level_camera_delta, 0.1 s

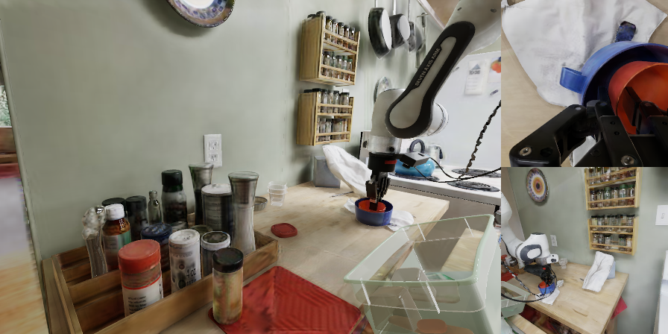R 393 264 724, -4 100 -1, -75 -4 -66, 21. Camera 310, 0 19 98, 100 -1 0

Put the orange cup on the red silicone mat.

R502500499501501499501
